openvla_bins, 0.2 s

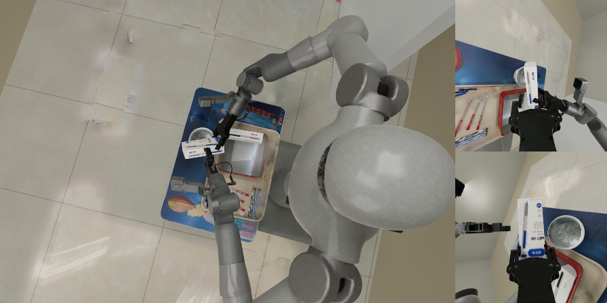R -44 -37 1204, -49 80 35, -28 -52 80, 57. L -75 24 1130, -26 -50 82, 1 -85 -52, 59. Camera 1348, 1 -13 -99

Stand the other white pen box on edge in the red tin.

129 126 127 126 129 130 64 127 125 131 129 127 127 213
